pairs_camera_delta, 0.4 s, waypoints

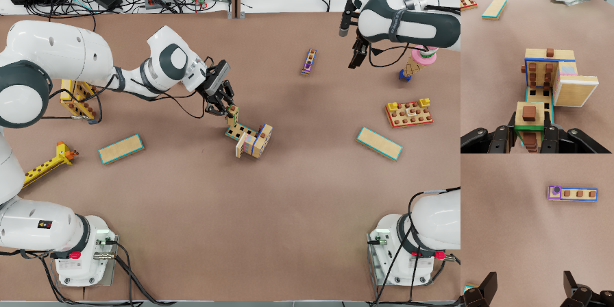R 428 -331 1011, 1 35 94, 30 -89 33, 82. L 6 -148 1030, 62 57 53, -46 82 -34, 32. Camera 1038, -1 -35 -94

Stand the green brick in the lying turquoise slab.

R: position x=-1 y=+1 z=+0 rotation rx=+0.1 ry=-0.2 rz=-0.3 grip=-1 | L: position x=+6 y=+0 z=+13 rotation rx=+1.6 ry=+0.6 rz=+0.2 grip=-32
